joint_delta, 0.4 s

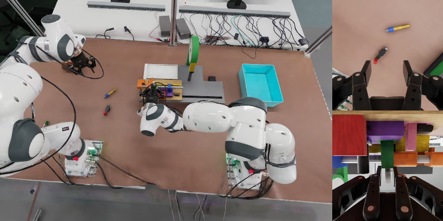R joints 89 33 -17 -104 -84 119 -45, 395 88 221, 96 2 -27, -2 100 0, 22. L joints 23 -31 -27 -141 -15 112 -31, 397 461 320, 1 0 -100, 58 -81 1, 52. Camera -163 -22 1113, 41 2 -91, 7 -100 1

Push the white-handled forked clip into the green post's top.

R515473508481507477494499 L500500500500500500500499
